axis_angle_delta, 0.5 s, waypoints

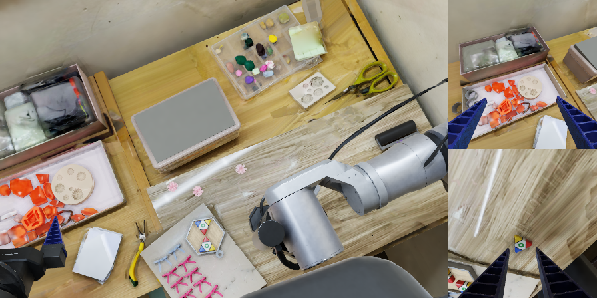R 178 -86 29, 0 0 -100, -78 -63 0, 41. L 339 321 170, 78 -21 -60, -26 -97 1, 103. Camera 181 19 957, 21 -7 -97, -32 -95 0

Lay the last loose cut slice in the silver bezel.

right position: -0.2 0.0 -1.2; rotation: 0.25 0.18 -0.95 0.7; gripper: 4.1
